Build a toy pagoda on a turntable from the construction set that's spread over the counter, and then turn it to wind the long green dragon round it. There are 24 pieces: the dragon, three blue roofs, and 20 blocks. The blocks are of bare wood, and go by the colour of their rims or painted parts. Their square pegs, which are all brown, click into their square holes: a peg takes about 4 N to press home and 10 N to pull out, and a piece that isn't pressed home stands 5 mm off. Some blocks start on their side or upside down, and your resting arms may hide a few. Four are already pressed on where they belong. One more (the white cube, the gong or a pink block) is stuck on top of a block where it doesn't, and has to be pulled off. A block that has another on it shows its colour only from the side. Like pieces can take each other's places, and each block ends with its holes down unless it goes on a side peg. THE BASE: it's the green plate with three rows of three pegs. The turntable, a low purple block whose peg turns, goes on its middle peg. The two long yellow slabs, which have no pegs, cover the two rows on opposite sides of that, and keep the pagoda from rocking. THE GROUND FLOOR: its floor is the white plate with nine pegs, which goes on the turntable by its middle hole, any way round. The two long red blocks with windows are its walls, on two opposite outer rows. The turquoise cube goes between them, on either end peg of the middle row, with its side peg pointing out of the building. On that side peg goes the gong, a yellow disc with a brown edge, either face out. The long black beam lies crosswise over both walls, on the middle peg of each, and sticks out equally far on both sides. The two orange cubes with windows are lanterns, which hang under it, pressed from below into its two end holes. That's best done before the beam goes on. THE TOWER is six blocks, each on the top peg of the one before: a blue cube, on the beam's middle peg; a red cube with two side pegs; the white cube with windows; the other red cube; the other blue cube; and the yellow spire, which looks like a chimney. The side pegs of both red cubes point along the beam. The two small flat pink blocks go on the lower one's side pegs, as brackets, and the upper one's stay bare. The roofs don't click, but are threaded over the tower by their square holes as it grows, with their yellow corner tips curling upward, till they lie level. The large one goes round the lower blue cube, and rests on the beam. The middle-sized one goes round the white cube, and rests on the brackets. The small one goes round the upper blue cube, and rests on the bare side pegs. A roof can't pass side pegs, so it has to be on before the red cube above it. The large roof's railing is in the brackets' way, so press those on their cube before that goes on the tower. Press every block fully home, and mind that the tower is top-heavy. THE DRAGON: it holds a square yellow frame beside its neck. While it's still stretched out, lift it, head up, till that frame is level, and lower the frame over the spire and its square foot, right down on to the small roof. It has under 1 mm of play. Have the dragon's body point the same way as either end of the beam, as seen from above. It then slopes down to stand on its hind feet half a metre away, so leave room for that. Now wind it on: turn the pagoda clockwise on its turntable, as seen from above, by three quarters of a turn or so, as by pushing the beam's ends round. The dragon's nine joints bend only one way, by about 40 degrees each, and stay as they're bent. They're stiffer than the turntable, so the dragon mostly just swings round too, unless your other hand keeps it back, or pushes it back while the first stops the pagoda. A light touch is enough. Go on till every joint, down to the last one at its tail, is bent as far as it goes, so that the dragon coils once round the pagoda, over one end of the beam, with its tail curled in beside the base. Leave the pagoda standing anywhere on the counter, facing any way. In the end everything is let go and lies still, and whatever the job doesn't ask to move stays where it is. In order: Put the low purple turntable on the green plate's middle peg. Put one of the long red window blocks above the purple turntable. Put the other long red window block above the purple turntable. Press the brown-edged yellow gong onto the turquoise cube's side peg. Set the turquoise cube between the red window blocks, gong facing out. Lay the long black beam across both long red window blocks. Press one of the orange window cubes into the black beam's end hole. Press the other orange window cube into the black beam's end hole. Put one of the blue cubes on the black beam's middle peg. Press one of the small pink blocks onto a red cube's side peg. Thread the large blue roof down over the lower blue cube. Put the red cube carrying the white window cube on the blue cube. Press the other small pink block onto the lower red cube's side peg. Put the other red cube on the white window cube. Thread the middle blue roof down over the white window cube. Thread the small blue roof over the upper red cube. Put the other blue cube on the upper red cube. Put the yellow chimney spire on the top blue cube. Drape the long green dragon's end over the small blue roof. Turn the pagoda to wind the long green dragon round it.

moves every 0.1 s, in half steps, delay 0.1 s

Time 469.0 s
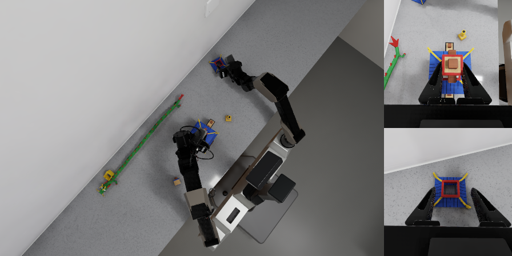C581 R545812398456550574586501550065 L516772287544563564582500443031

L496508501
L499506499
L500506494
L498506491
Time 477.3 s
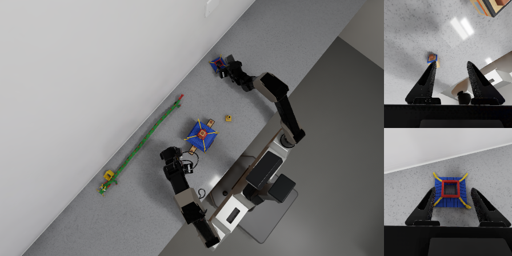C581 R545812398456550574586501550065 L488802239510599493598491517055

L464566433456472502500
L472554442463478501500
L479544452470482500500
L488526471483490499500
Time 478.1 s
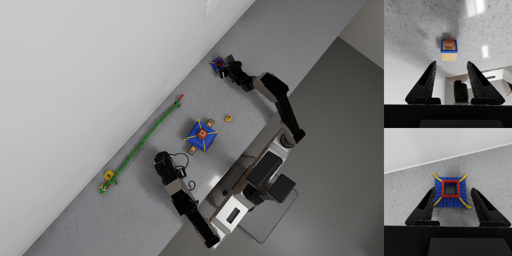C581 R545812398456550574586501550065 L482813227512594469594499535055

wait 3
R493516507 L499522493
R486532515503498500500 L496542490499500501500
R486542518 L498548489
R488542519 L501544489
R490526519 L503532492
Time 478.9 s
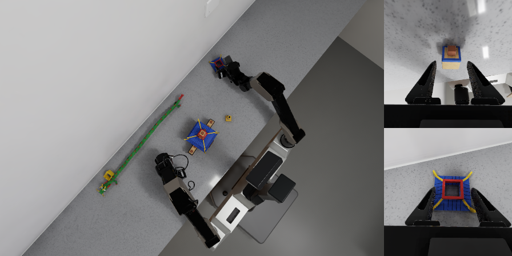C581 R543819400456551574586500551065 L481821225512594469593500536055

R493514519 L502524493
R498506513 L500512497
R501500507 L499506499
hold
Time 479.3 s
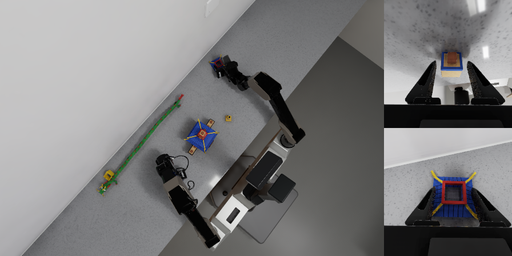C581 R542821402456550574586500551065 L482823224512594468593500536055

hold
hold
hold
hold
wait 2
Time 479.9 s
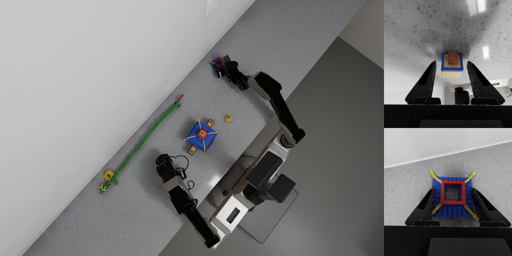C581 R542821402456550574586500551065 L482823224512594468593500536055

hold
R500500500500500500460 L500500500500500500460
R500500500500500500460 L500500500500500500460
R500500500500500500460 L500500500500500500460
R500500500500500500460 L500500500500500500470
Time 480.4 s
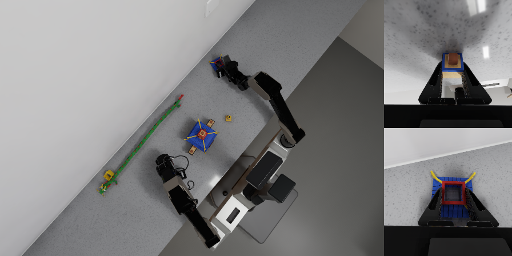C581 R542821402456550574586500551042 L482824224512594468593500536031

R499500499500500500460 L500500500500500500470
R499500499500500500460 L500500500500500500470
R500480500 L500480500
R499460499 L500460500
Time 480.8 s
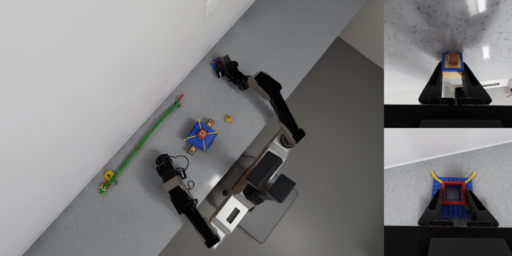C581 R542821402456550574586500551042 L482823224513594467593500536031

R499442501 L500446503
R497436503 L497440505
R497462500 L497462505
R499486499 L498482504
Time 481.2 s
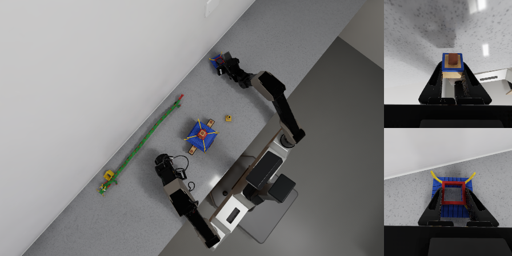C581 R542810403455549575586500551042 L482814224512594467593500536031

L499494501
R500506497
R500504497
R500504497
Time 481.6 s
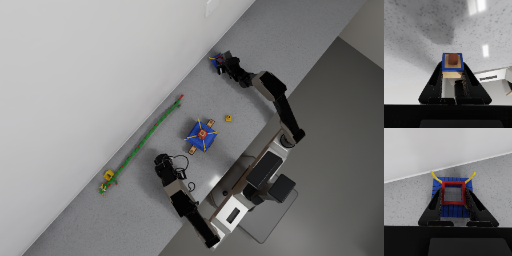C581 R542810403455549575586500551042 L482814224512594468593500536031

hold
hold
hold
R500486476499498499490 L508482515511504501490
R503470452499496499490 L517466531523508499490
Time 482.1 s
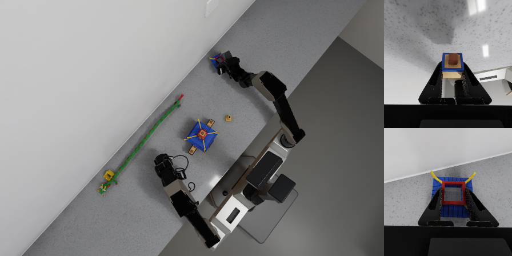C581 R542810402455549575586500551042 L482813224512594469594500535031

R506444422500492500490 L527442551537516497490
R502428400500486503490 L534426566546522497490
R502420385501486501490 L537416574552524499490
R505416383501486501490 L538410579557524498490
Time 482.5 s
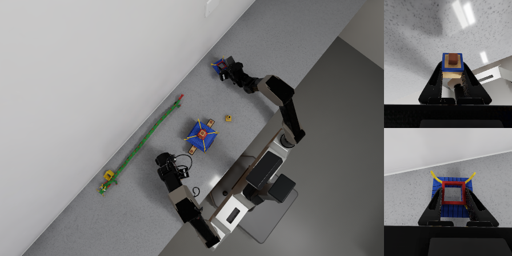C581 R544799385451550571583500556042 L487802235514599494597488522031

R504418378501484501490 L539412577557524498490
R507418379500486500490 L539414577557524498490
R509420377500486500490 L542418575555524496490
R506418377500484503490 L542420575555524496490
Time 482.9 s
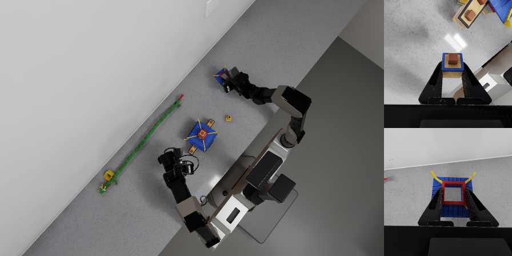C581 R545784362445550567577499564042 L494787250519594528598480500031

R505422383500484503490 L541426573554524497490
R507426387499486501490 L543430572553524496490
R505438407499488501490 L544434571553524496490
R501450426501488501490 L546440569553526496490
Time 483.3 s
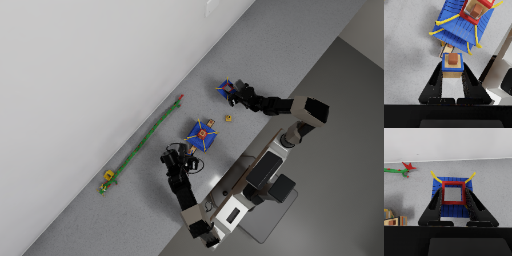C581 R547771341440552561571499570042 L501773266528577558596483477031

R499468463503494503490 L543448563547524496490
R499488484 L538454557541520495490
L534464550537518497490
L533470546534518496490
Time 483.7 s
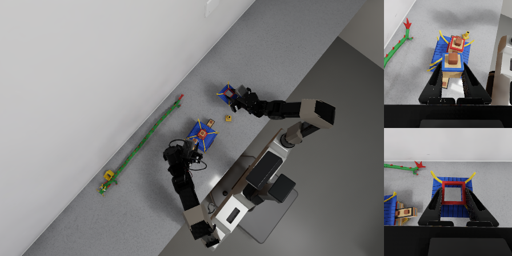C581 R547767337438550560569499572042 L507762278539555574591491459031

L533474543533518495490
L533474546533518495490
L529496536523514496490
L525516526513510497490
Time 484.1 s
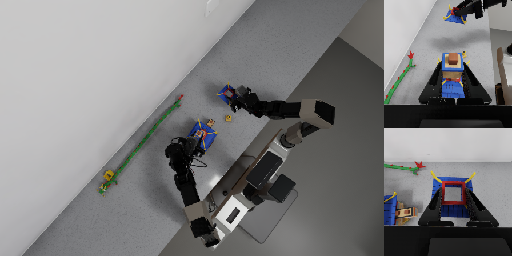C581 R547767336438550560569500572042 L512756286548536580586501449031

L519532512504506496490
L514534504
L511524501
L508512500
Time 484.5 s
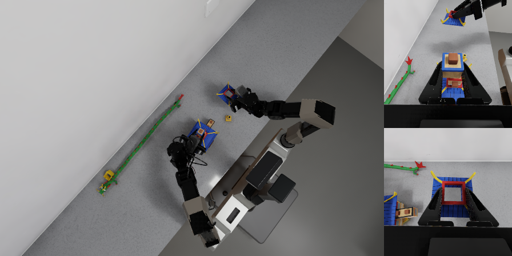C581 R547767336437550560569500572042 L513761287549534580585501447031

L508504500
L508502500
L508502500
L508502500
L506502500
L506502500
L506502500
L506502500
L506502500
L506502500
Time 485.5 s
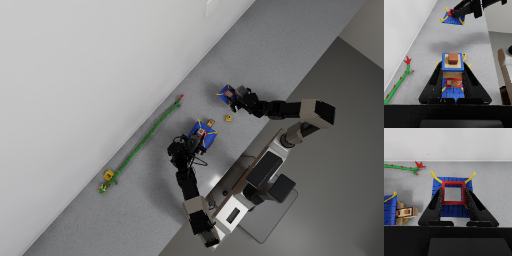C581 R547767336438550560569500572042 L514761287550534580585501447031

L506502500
hold
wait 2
L504502499
L507504499500504500490
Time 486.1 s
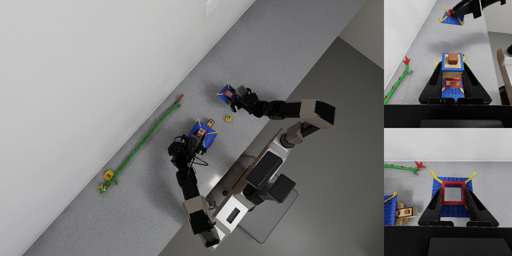C581 R547767336438550560569500572042 L514761287550534580584500446031

L509506498
L507506496499504499490
L506504498
hold
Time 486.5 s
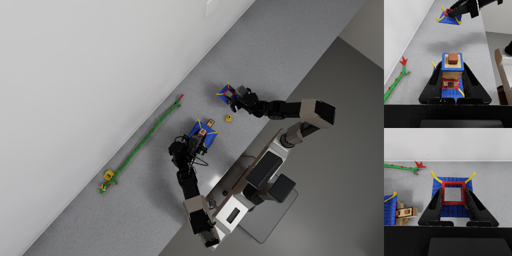C581 R547767336438550560569500572042 L516762287552534578583499445031

hold
hold
hold
hold
hold
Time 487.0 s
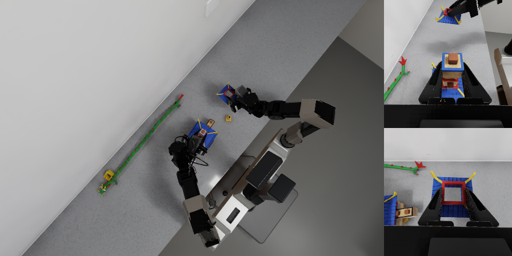C581 R547767336438550560569500572042 L516762287553534578583499444031

L499504499
L499508499
L499512499
L497512500
L498510504
L500508508
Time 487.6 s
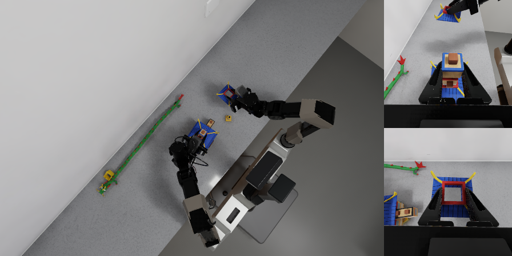C581 R547767336438550560569500572042 L516764287553534578583499444031

L501506501
L504504496
L500500494
L496498493
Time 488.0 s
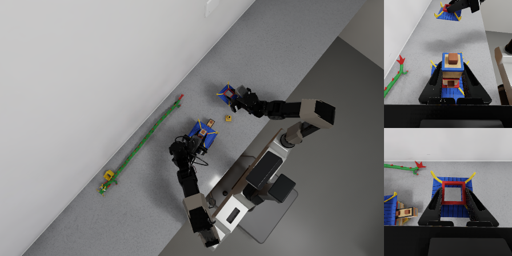C581 R547767336438550560569500572042 L516765287553534578583499444031

L493498498
L493496504
L497498503
L500500500
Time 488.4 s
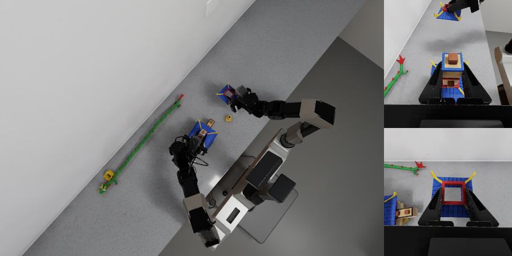C581 R547767336438550560569500572042 L516765287553534578583499444031

hold
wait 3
L497512500497498500490
L499526499492496500490
L500534497489498499490
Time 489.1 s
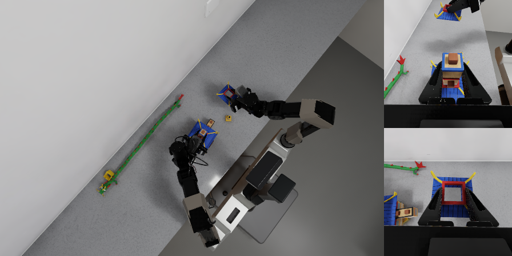C581 R547767336438550560569500572042 L516766287552534578583500444031

L500546497485498498490
L500542497485498498490
L500536497487498498490
L502534496487498498490
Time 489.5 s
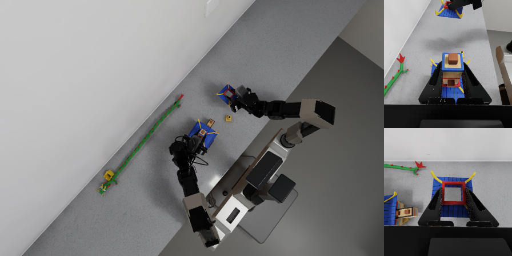C581 R547767336438550560569500572042 L516767287552535578583499445031

L502534496489498499490
L501510499497500500490
L503486500503500500490
L503490500
L503492500
L501494499
L501494499
L501494499
L501492499
L503494500
L501494501
L503496500
L503496500
L501496499
L503496500
L503496500
L501498501
L501500501
L501500501500500500515
L501500501500500500515
L501500501500500500513
